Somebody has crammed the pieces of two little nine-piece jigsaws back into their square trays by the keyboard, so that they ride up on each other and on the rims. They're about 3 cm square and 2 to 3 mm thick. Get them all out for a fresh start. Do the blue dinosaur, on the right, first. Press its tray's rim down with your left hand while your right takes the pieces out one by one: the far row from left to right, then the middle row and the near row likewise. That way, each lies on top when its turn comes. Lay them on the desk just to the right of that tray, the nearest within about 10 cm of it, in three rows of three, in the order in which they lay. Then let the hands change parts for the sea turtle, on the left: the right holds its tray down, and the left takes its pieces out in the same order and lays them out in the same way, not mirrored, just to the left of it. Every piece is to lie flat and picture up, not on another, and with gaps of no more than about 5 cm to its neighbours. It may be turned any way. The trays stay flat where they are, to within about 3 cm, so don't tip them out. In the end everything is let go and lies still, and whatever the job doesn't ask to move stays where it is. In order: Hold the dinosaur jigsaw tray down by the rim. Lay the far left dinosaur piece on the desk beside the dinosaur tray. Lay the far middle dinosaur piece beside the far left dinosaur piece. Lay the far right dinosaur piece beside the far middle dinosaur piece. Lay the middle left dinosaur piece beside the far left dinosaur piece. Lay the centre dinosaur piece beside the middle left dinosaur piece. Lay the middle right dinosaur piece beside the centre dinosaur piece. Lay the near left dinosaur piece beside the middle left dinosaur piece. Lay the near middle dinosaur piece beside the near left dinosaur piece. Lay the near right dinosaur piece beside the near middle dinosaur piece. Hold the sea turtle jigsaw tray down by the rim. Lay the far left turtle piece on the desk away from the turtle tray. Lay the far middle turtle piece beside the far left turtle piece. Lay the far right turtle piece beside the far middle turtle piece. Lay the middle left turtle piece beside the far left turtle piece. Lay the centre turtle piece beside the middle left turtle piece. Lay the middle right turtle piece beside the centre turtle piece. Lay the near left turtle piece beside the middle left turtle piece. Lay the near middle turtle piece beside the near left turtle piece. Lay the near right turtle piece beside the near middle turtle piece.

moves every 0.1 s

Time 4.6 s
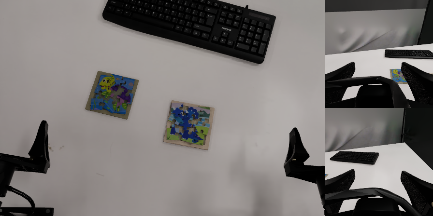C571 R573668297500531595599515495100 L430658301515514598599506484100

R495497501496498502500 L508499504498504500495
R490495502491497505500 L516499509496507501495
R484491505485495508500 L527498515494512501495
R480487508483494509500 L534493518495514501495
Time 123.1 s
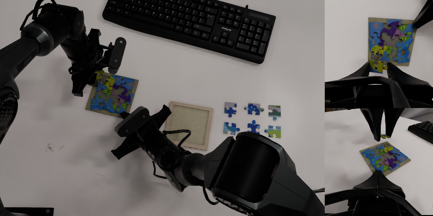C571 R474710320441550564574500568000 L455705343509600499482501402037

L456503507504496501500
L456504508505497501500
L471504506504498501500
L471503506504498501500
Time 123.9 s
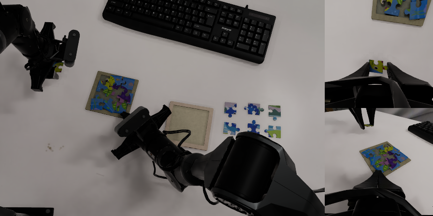C571 R474710320441550564574500568000 L431705349508599508490509401037

L467505506504498501500
L461506507505497501500
L471505505504497501500
L479510504503498501500
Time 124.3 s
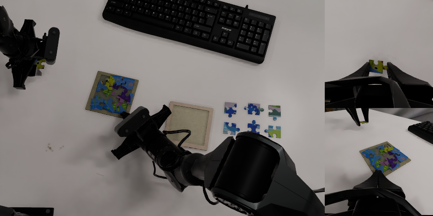C571 R474710320441550564574500568000 L420705351507599513493513401037

L485516502
L491520500
L496525496499501500500
L500521495
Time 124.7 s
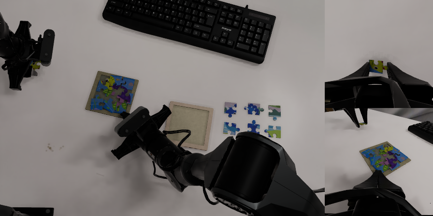C571 R474710320441550564574500568000 L416708352506599515492515401037

L502516496
L501508498499499499514
L500503500500498499508
L501498500
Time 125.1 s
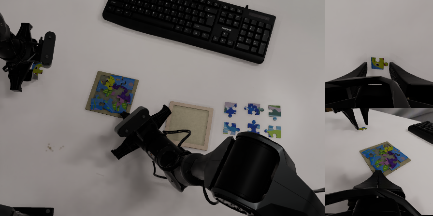C571 R474710320441550564574500568000 L416709351506599514492515401046

L501493500
L513487499499499499495
L524482497498499499495
L537487495497498499495
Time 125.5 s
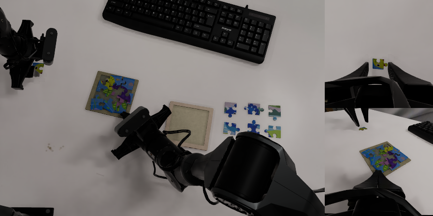C571 R474710320441550564574500568000 L420705351506599513493514401041

L544494494496499499500
L543499493496499500500
L542501493496498500500
L542501493496498500500
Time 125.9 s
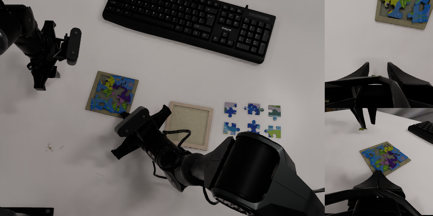C571 R474710320441550564574500568000 L434704349507599510493510401039

L540501493496498500500
L542503493496499500500
L543505492495499500500
L541506492495499500500
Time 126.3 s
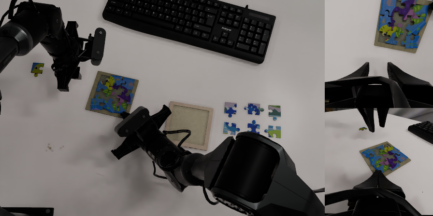C571 R474710320441550564574500568000 L448702347507600507493507400039

L541507491495498500500
L541507491495498499500
L539507491495498499500
L528507493495498499500
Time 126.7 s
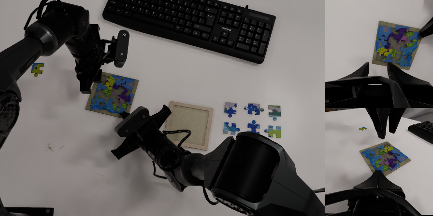C571 R474710320441550564574500568000 L460703345507600504493504400039

L524506493496498500500
L521506494496498500500
L521506494496499500500
L519507494497499500500
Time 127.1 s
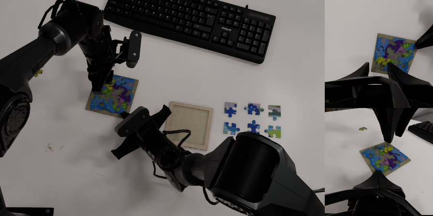C571 R474710320441550564574500568000 L466703344507600501494502400039

L516507494497499500500
L514507495497498499500
L509510496498499500500
L505512497498500501500
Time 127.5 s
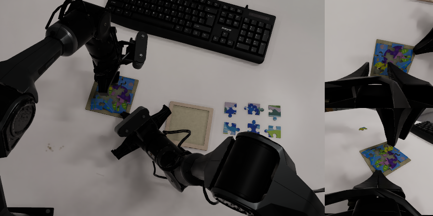C571 R474710320441550564574500568000 L469703343507600500494501400039

L504514497499501502500
L503515498
L502512499
L502510498
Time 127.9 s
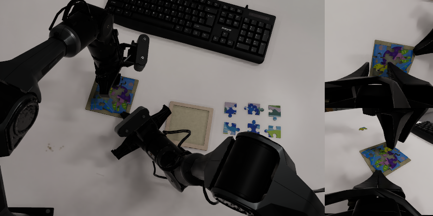C571 R474710320441550564574500568000 L469705343506600499493500400039

L502509498
L502509498
L502509498
L502509498
L501508498
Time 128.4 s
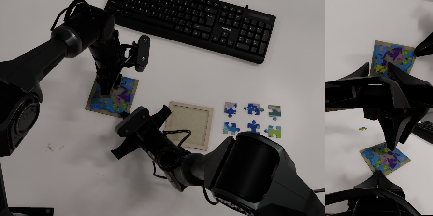C571 R474710320441550564574500568000 L469706343505600500493500400039

L500506498
L500503499
hold
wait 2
L501505500501502501500
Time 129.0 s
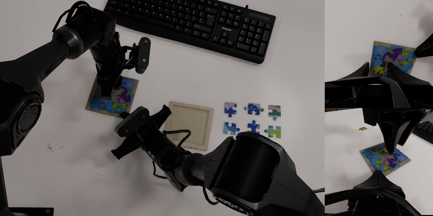C571 R474710320441550564574500568000 L469707342505600499493500400039

L502510501502503501500
L502512501
L501511501
L500507500
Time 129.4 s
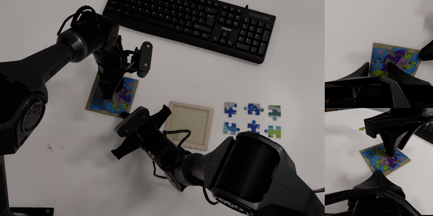C571 R474710320441550564574500568000 L470711342504600501491501400039

L500504499
L500502499500500500495
L500502500500500500495
L500502500500500500495
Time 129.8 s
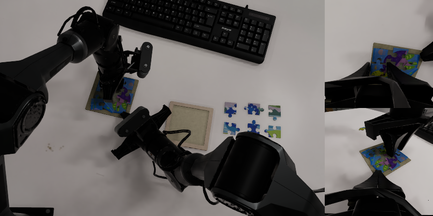C571 R474710320441550564574500568000 L470711342504600501491502400035

L500502499499500500495
L500502498499500500495
L500502498499500500495
L500502498499500500495
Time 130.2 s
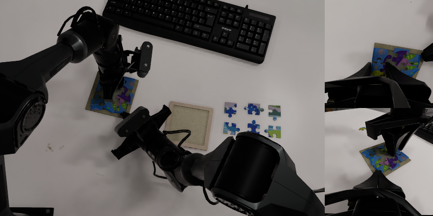C571 R474710320441550564574500568000 L470711343504600502491502400030

L500502497499500500495
L499502498499500500495
L499502498499500500495
L499502498499500500495
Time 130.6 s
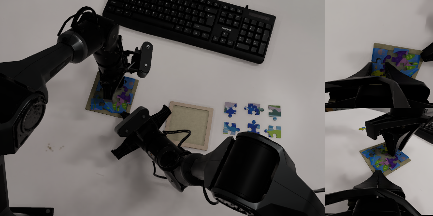C571 R474710320441550564574500568000 L470711343504600502491502400028

L499501498499500500495
L501497500500500500509
L502493501
L503493501
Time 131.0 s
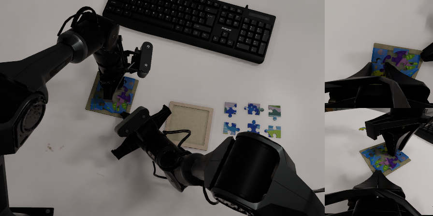C571 R474710320441550564574500568000 L470711343504600502491502400028

L503493501
L503491501
L503489501
L503485501
L503481501
L503481503
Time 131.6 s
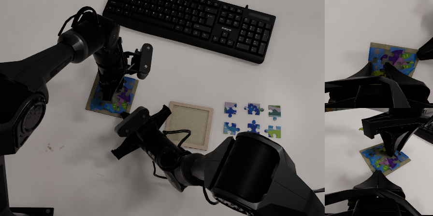C571 R474710320441550564574500568000 L469711341503600499491499400028

L504482506503500499500
L505482508504500498500
L505482509504500498500
L505482509504500498500
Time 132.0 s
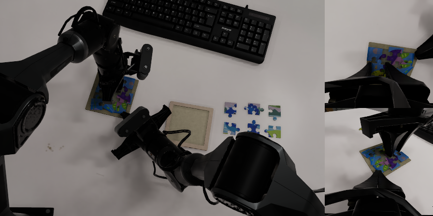C571 R474710320441550564574500568000 L469710341503600498491498400028

L505482509504500498500
L504486507504500499500
L502492504
L501497501
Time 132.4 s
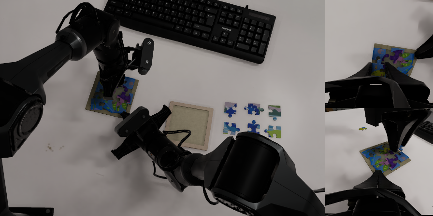C571 R474710320441550564574500568000 L471706342504600501491502400028

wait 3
L487500503500499500500
L475500506500497501500
L463501507499496501500
L454502507499496501500
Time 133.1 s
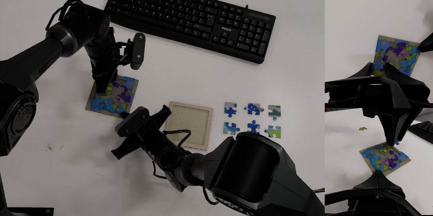C571 R474710320441550564574500568000 L465705345504600502495502400028

L454504505498496501500
L455504505498497501500
L455504506499496501500
L457504505499497502500
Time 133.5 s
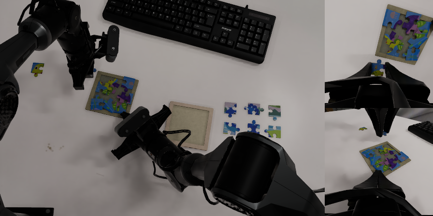C571 R474710320441550564574500568000 L451705348504600502501502400028

L456505504498497502500
L455507504498497502500
L458508504498497501500
L467513503498497501500
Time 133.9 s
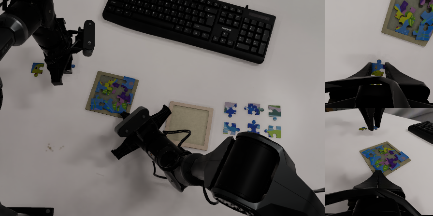C571 R474710320441550564574500568000 L437705351503600502506502400028

L476519502
L484523499
L487524498
L491520498
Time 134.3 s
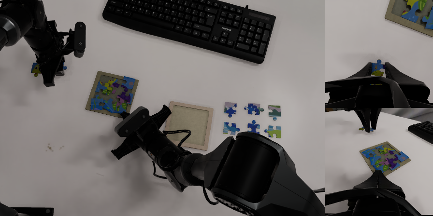C571 R474710320441550564574500568000 L432709351502600501507501400028

L494516497
L499509498498501500514
L502503499499501500511
L502498499499501500505
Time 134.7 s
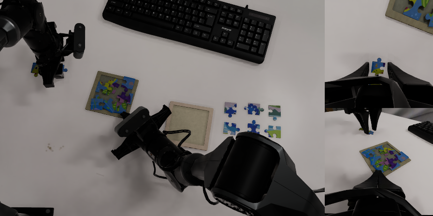C571 R474710320441550564574500568000 L432710351502600501507501400039

L501494500
L507488498499495500500
L513484497499490500500
L521487496499483501500
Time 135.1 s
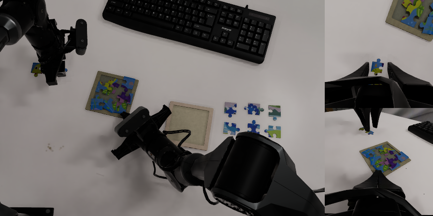C571 R474710320441550564574500568000 L435706351502600500513500401039

L525491495499479501500
L527497494498477501500
L527499494498476501500
L526500495498476500500
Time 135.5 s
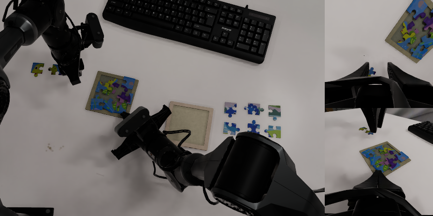C571 R474710320441550564574500568000 L444704349500600499538499407039

L527501495498475500500
L527502494498475500500
L528504494498475500500
L529505493497475500500
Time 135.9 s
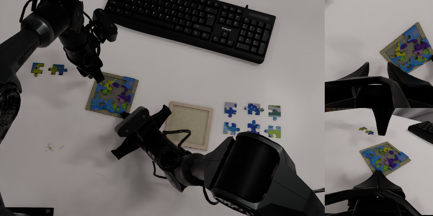C571 R474710320441550564574500568000 L453703348499600499561500421039

L529506493497475499500
L529507493496475499500
L529507493497475499500
L529507493497475499500
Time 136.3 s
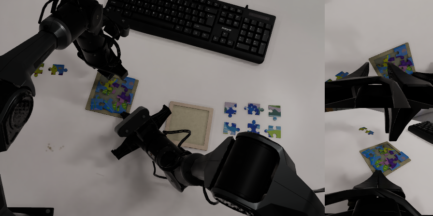C571 R474710320441550564574500568000 L462703346499600498580499441039

L529507493497475499500
L528506493497476499500
L525506493497478499500
L520506494497483499500
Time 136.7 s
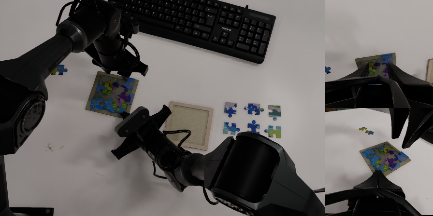C571 R474710320441550564574500568000 L471703344501600497593498463039

L516507496497486499500
L513507496497488499500
L512507496497489500500
L510507497498491500500
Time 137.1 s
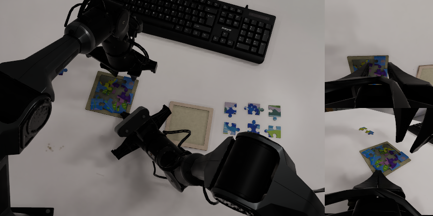C571 R474710320441550564574500568000 L475703343501600496597498475039

L506509498499496501500
L502512498
L500514499500501502500
L499515500
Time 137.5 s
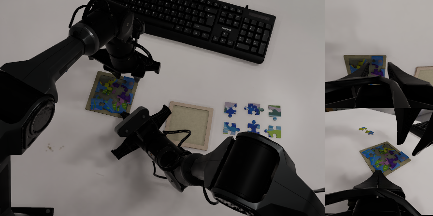C571 R474710320441550564574500568000 L476704343501600495597498477039

L498514499
L498512500
L498511499
L498511499
L498510499
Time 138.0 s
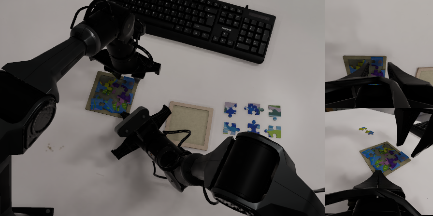C571 R474710320441550564574500568000 L476705343500600496597499477039

L499510499
L499508499
L499505500
L500502500
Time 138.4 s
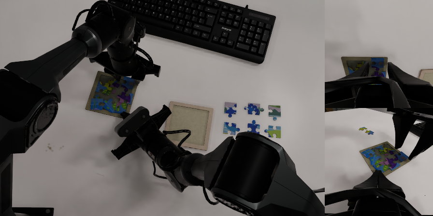C571 R474710320441550564574500568000 L476707342499600495597499477039

hold
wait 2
L499505501501503500500
L499509501501505500500
L499511501501504500500
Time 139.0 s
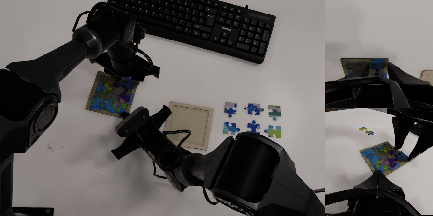C571 R474710320441550564574500568000 L476709343499600496597500475039

L499510500501503500500
L499507500
L499504500
L500503500500501500495
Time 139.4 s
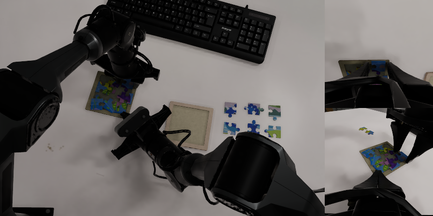C571 R474710320441550564574500568000 L475711342499600496597500474039

L500503500500501500495
L500503500500501500495
L500503499500501500495
L500503499500501500495
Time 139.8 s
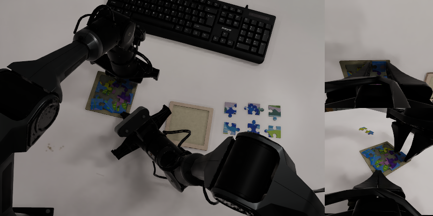C571 R474710320441550564574500568000 L475711343499600497597500474032

L500503499500501500495
L500502499500501500495
L500502499499501500495
L500502498499500500495
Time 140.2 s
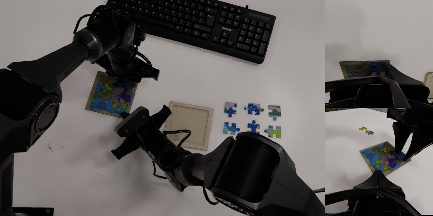C571 R474710320441550564574500568000 L475711343499600498596500473028

L500502498499500500495
L500502499499500500495
L501495500500499500509
L502488502500498500500
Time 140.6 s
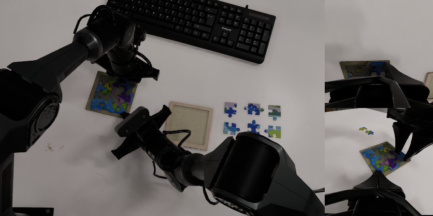C571 R474710320441550564574500568000 L475711343499600498596500473027

L501484502
L501480502
L502481503
L502483504
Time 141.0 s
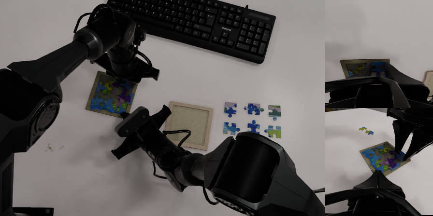C571 R474710320441550564574500568000 L475710342498600496596501473027

L502484504
L502485504
L502485504
L502485504
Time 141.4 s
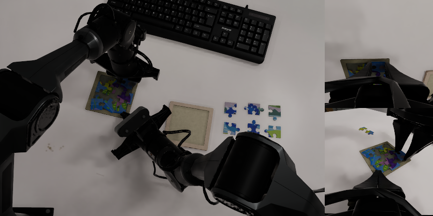C571 R474710320441550564574500568000 L475709342498600496596501473027

L502486504
L502489504
L501494502
hold
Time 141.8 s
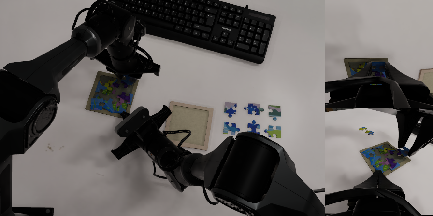C571 R474710320441550564574500568000 L476706344499600498597500474027

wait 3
L486500503499498500500
L472501506498497501500
L460501508498496501500
L452502508497495501500
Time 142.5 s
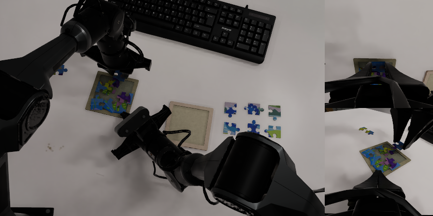C571 R474710320441550564574500568000 L469705346499600497598500478027

L451503507496496502500
L464503504497497501500
L465504503497498501500
L462505504497498501500
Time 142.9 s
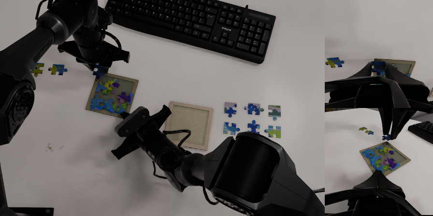C571 R474710320441550564574500568000 L457705349499600495599500483027

L456505505497497502500
L464505503497497502500
L473511502497498501500
L478517501
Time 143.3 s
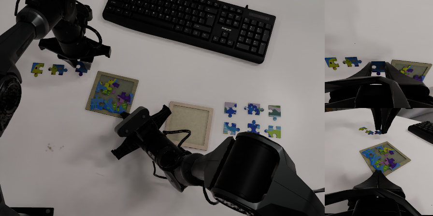C571 R474710320441550564574500568000 L446706351498600493599501487027

L482522500
L485525498497501501500
L489522498
L493517498
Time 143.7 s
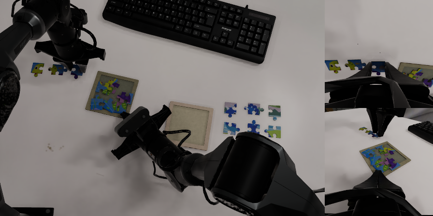C571 R474710320441550564574500568000 L443710351498600491599501488027

L498508499499501500514
L502502499500500500512
L502497499500500500505
L501493500
